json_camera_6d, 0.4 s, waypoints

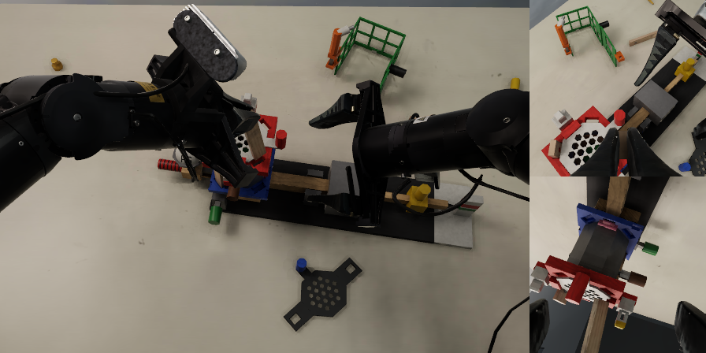R 69 -19 590, -69 9 72, -4 99 -17, 90. L -21 -65 522, 60 -10 79, 58 73 -35, 7. Camera 705, 1 -44 -90
{"right": {"position": [0.069, -0.019, 0.590], "rotation": [0.726, 0.143, 0.673, -0.042, 0.985, -0.165], "gripper": 0.090}, "left": {"position": [-0.021, -0.065, 0.522], "rotation": [0.549, -0.672, -0.497, 0.583, 0.734, -0.349], "gripper": 0.007}}

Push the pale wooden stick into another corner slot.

{"right": {"position": [0.069, -0.019, 0.590], "rotation": [0.726, 0.144, 0.673, -0.042, 0.985, -0.165], "gripper": 0.090}, "left": {"position": [-0.022, -0.060, 0.529], "rotation": [0.554, -0.674, -0.489, 0.582, 0.733, -0.351], "gripper": 0.000}}
